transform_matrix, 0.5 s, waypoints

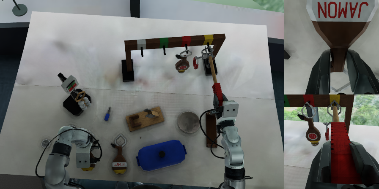R 440 -247 228, 98 15 -16, 15 -99 0, 22. L 244 248 51, -9 0 -100, -7 100 1, 19. Camera 73 27 1132, 37 1 -93, 6 -100 1
right matrix: 0.154 0.149 0.977 0.440 0.020 -0.989 0.148 -0.247 0.988 -0.003 -0.156 0.228; gripper: 0.022
left matrix: -0.993 -0.073 -0.093 0.244 -0.073 0.997 0.002 0.248 0.092 0.009 -0.996 0.051; gripper: 0.019

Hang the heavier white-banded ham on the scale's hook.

right matrix: 0.154 0.142 0.978 0.438 0.019 -0.990 0.141 -0.247 0.988 -0.003 -0.155 0.208; gripper: 0.000
left matrix: -0.994 -0.068 -0.083 0.246 -0.068 0.998 -0.002 0.247 0.083 0.004 -0.997 0.053; gripper: 0.006
